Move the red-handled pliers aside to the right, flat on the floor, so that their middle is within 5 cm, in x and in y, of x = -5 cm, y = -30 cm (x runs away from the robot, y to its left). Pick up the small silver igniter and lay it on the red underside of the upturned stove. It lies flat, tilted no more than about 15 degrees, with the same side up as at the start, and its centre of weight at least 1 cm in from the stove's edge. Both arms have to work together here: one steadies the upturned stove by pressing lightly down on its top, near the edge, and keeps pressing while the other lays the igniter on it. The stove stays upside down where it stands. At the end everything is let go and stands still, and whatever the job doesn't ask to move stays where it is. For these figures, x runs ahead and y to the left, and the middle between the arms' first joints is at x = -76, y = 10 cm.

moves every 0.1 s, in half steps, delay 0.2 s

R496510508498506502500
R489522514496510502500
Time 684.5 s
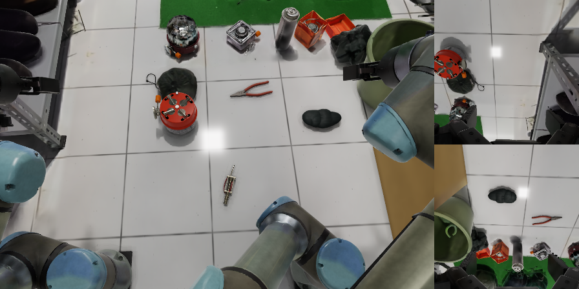C567 R578647355501586551400504495088 L397652350500588548400502498088

R479548531494522506500
R470564541490530508500
R460586556487542513500
R453596562485546513500
R451606568483550515500
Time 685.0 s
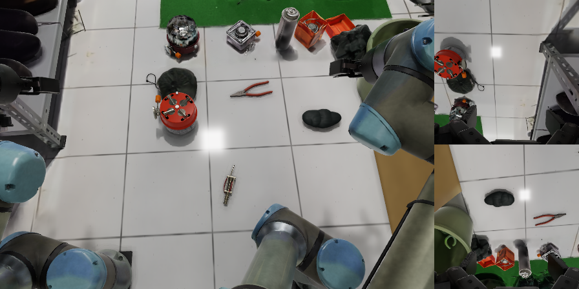C567 R574656361505589546401500511088 L397652350500588548400502498088

R449606568483550513500
R451606568483550513500
R449602568485550513500
R451602568483550515500
R449602568483550513500
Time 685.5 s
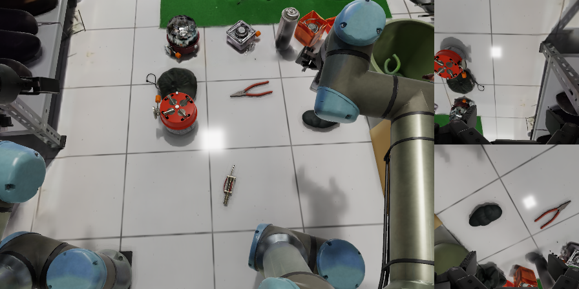C567 R563680376510595531413493549088 L397652350500588548400502498088

R451602568483548513500
R449602568485548513500
R451602568485550513500
R449604568483550513500
R449604568483548513500
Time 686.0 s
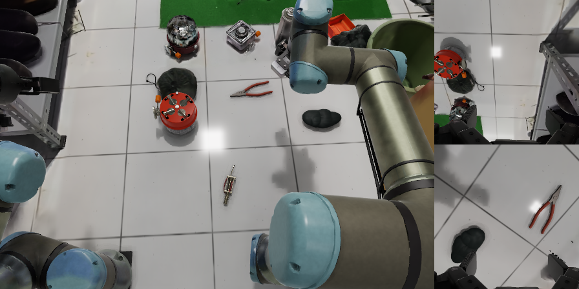C567 R552704391508599515440493580088 L397652350500588548400502498088

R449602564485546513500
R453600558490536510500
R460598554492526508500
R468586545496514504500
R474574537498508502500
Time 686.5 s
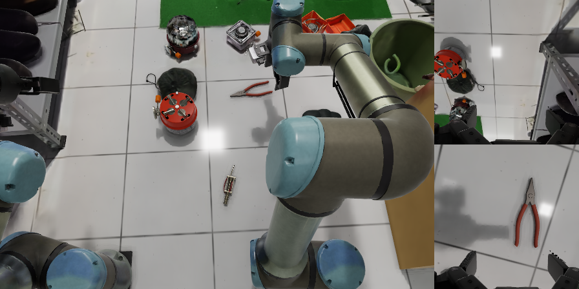C567 R541727406502600502471499596088 L397652350500588548400502498088

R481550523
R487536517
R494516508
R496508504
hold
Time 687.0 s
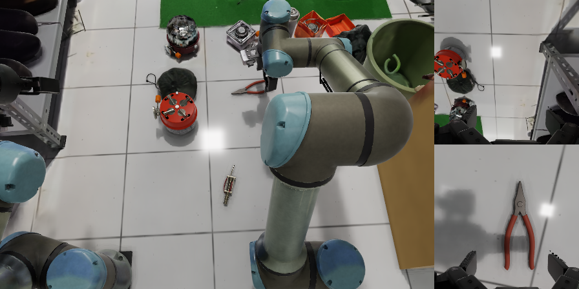C567 R536740413501600500476500597088 L397652350500588548400502498088

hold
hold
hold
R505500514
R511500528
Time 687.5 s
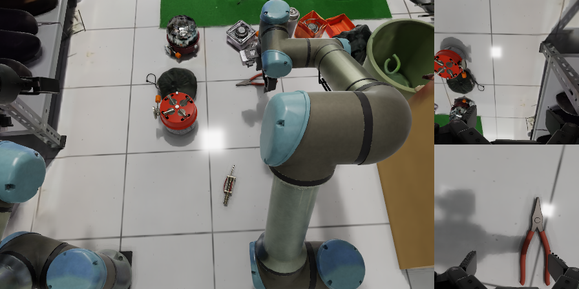C567 R536741413501600500476500597088 L397652350500588548400502498088

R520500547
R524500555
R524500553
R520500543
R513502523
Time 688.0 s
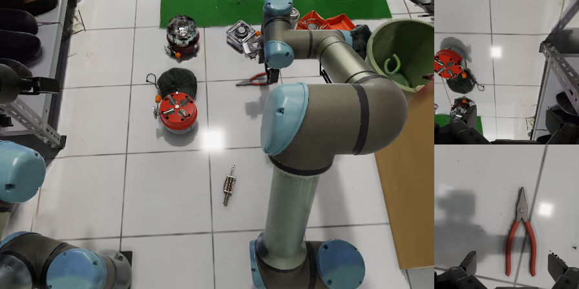C567 R539741421501600500476500597088 L397652350500588548400502498088

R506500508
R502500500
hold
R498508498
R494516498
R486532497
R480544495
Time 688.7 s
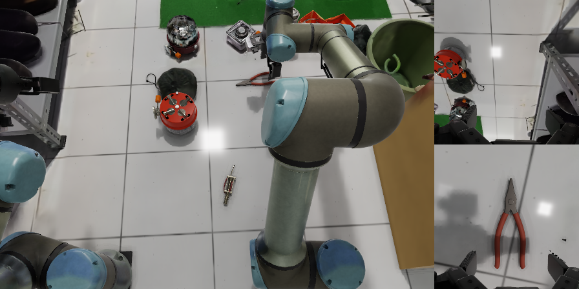C567 R540741426501600500476500597088 L397652350500588548400502498088

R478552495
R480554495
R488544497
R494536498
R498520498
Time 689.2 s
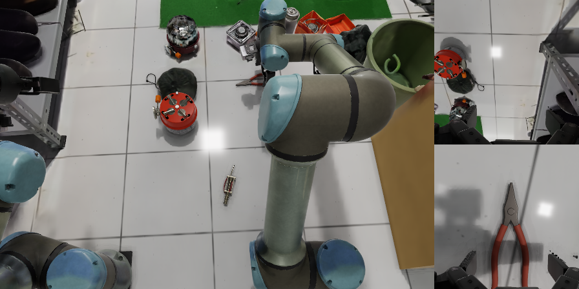C567 R536751425501600500476500597088 L397652350500588548400502498088

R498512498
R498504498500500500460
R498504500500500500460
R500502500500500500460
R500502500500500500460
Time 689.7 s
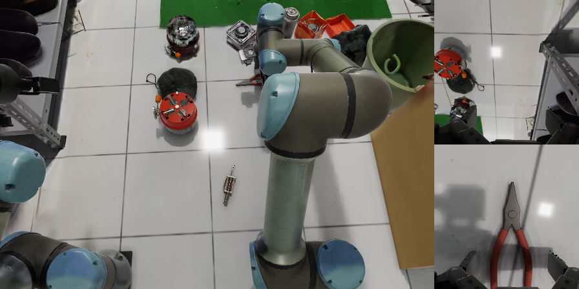C567 R536755425501600500476500597080 L397652350500588548400502498088

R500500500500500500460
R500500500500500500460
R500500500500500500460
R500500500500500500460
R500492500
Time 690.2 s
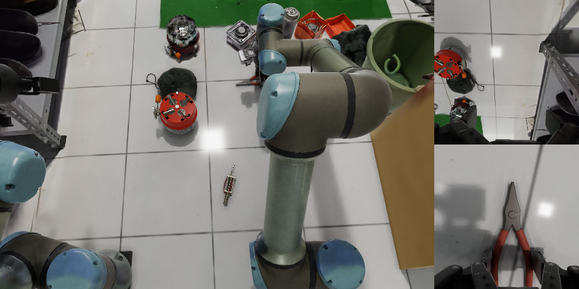C567 R536755425501600500476500597054 L397652350500588548400502498088

R500482500
R510456502
R520436505
R544422510
R561422515
R587438522
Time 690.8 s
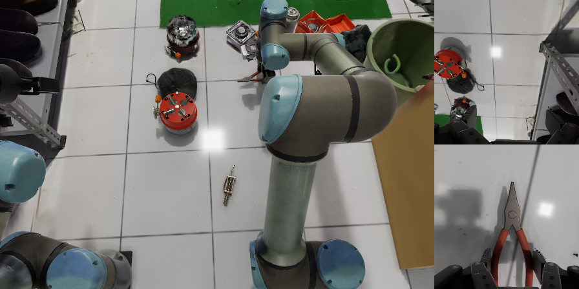C567 R538748425500600500476500597054 L397652350500588548400502498088

R603456525
R619480525
R625490527
R619510525
R611520523
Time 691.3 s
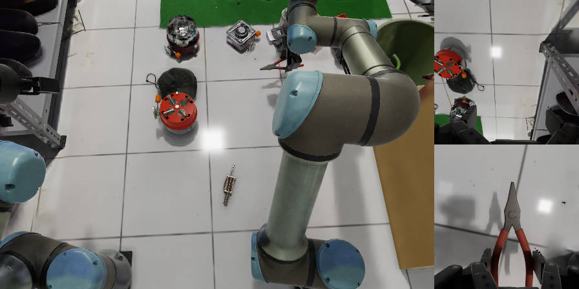C567 R560738430500600500476500597054 L397652350500588548400502498088

R591538520
R577550517
R552562512
R538562508
R520550505
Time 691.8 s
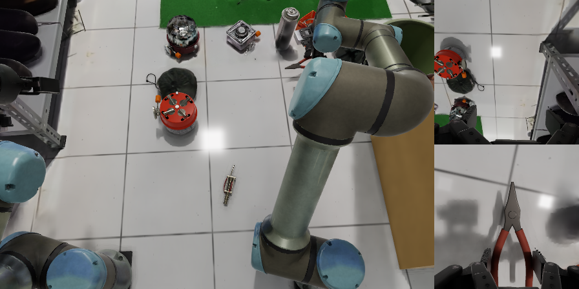C567 R581745434500600500476500597054 L397652350500588548400502498088

R512540501
R506524500
R504516500
R502506500500500500522
R502502500500500500522
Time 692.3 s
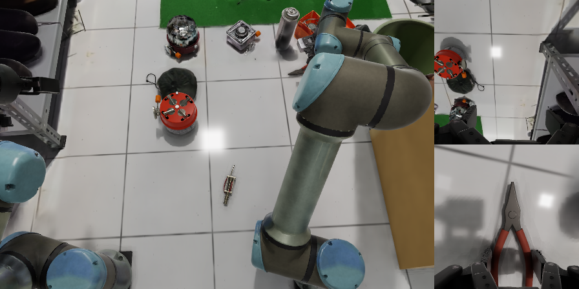C567 R585755435500600500476500597054 L397652350500588548400502498088

R502500500500500500522
R502500500500500500517
hold
hold
hold
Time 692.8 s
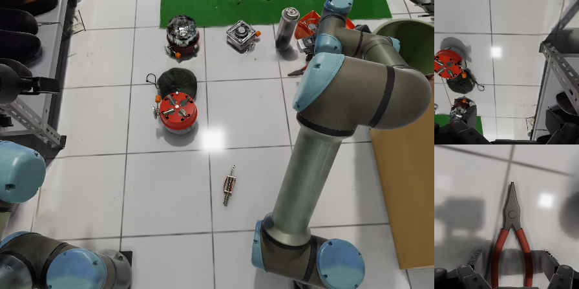C567 R585755435500600500476500597076 L397652350500588548400502498088

hold
R500488500 L504504502500502500500
R500478500 L510510504502504500500
R494452492 L522522511504510498493
R489434487 L529528515506512498493
R471418467 L539538522506516498485
R458416452500496500500 L543542524506518498491
R441430429500490500500 L547548524508520498484
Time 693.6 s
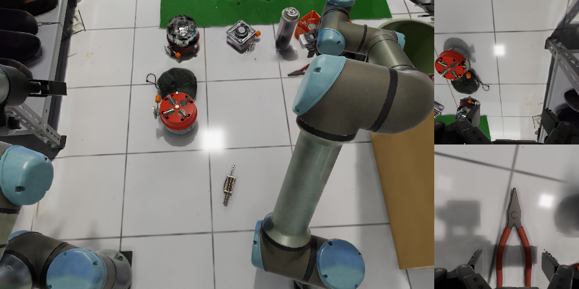C567 R584747433500600500476500597076 L401656352504587550400502504081

R431446419500482500500 L547546524508520496492
R420470406500474500500 L547546524508520498485
R418482402500470500500 L545546526506520498492
R414496398500466500500 L547548526508520498484
R414496398500466500500 L547548524508520496492
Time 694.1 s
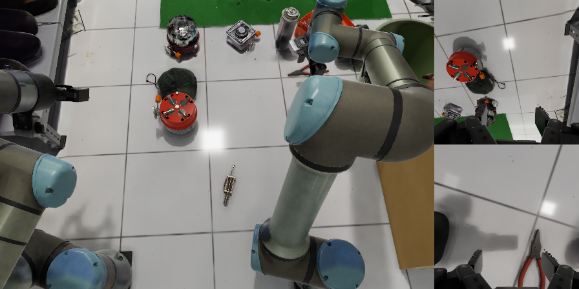C567 R570734416500600500465500594076 L412666358513583554402503519061

R414498396502464500500 L547546524508520496484
R416496396502464500500 L547546524506520498492
R414498396502464500500 L547548524506520498485
R414498398500466500500 L547548524508520498492
R414498398500466500500 L545548524508520498485
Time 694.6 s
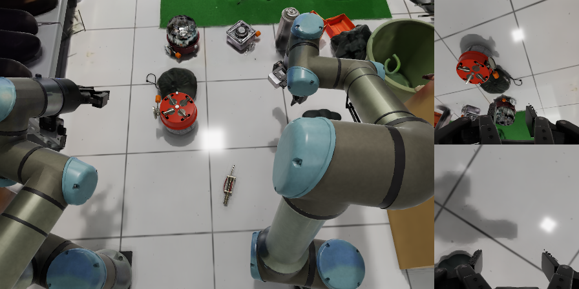C567 R551734392500600500440500580076 L422677364524580556406504535041

R414498396500464500500 L547546524508522498491
R414498396500464500500 L547546524506522498484
R414498396500464500500 L547548524508520496492
R414498396500466500500 L545548524508520496485
R414498396502464500500 L547548524508520498492
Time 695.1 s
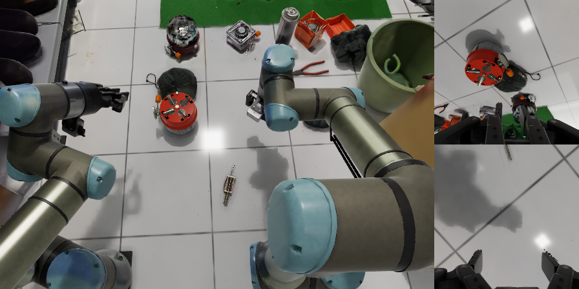C567 R531734368500600499420500560076 L433687369534576556413502550021

R414500396502464500500 L545550524506518498486
R416500396502464500500 L545552522506516498493
R422506403500470500500 L541560520504514498491
R426512407500472500500 L539566520504510500500
R441522427500480500500 L531568515
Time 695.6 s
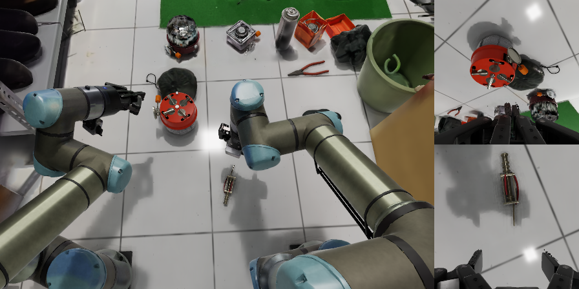C567 R512734344500600500407500536076 L443699375544572555421501562004

R453528440500486500500 L527564513
R472526465 L518546509
R481522477 L512534507
R492512492 L504514502
R496506494 L502508502
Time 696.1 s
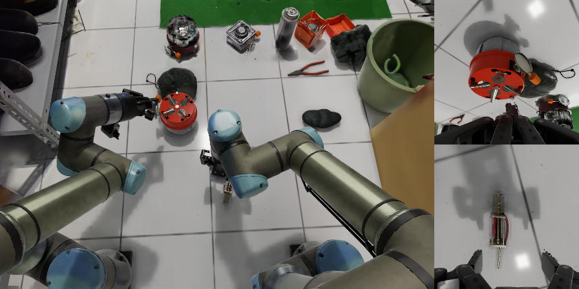C567 R501739331500600500403500524076 L450712378545571554423500564001

hold
hold
hold
hold
R504502494 L504506500504500496500
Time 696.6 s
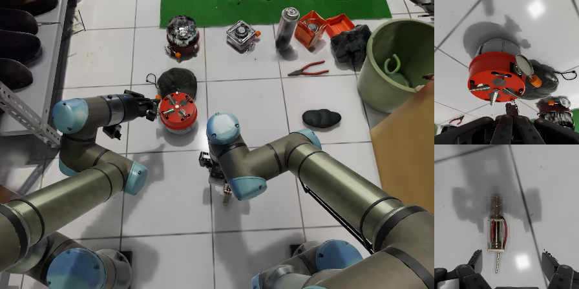C567 R500740330500600500403500524076 L450714378545571554423500564001

R509506488 L506512500506500494500
R515514479500502500487 L510528500513502489500
R519522473500504500487 L514536501517502485500
R519532471500504500480 L516546501521500483500
R517540473500504500491 L516546501519500483500
R511542484500502500492 L510540500513500489500
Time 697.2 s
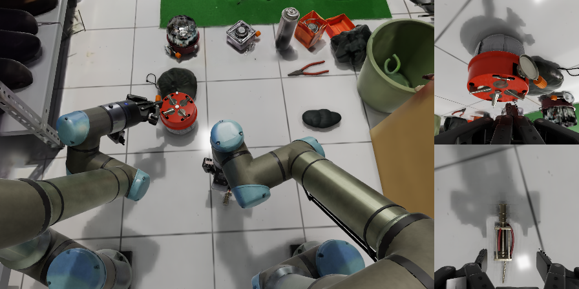C567 R503743325500600500403500525063 L452718379551562560424500565001

R506544492 L506534498506500492500
R502536500 L502520498
R502528498 L502516498
R502516500500500500460 L500508500
R502512500500500500460 L500506500
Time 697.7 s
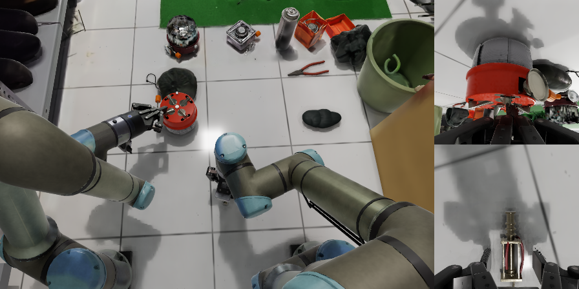C567 R504752322500600500404500526055 L454725379555553565424500564001

R502506500500500500460
R502504500500500500461 L498504498
R500500500500500500477 L498504498
R500500502500500500482
R500500500500500500482
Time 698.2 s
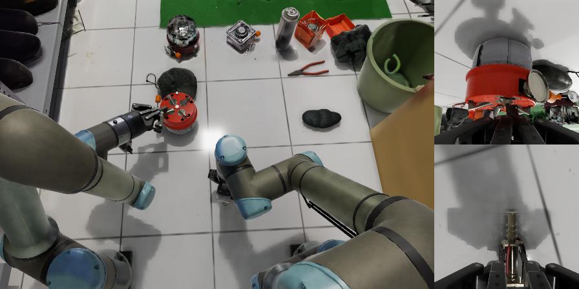C567 R505754322500600500404500526018 L454726379555552565424500564001

R500500500500500500483
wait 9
R500492502
R500482502 L500504498
R491458516500492500490 L500504498
R483442527500486500490 L498504498
R468420551500472500490 L498504500
R459412562500466500490 L498504498
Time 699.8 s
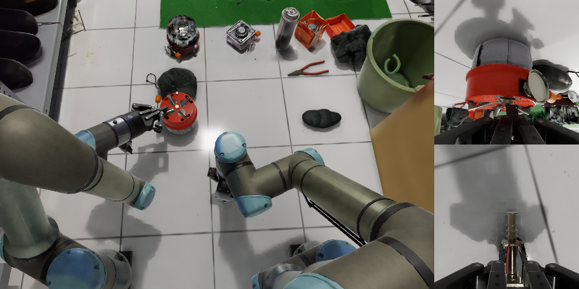C567 R504749324500600500403500524018 L454726379555552565424500564001

R448404580500458500490 L500504498
R446404584500456500490 L500504498
R442414590500454500490 L500504500
R440424591500454500490 L500504500
R436444599500454500490 L500504498
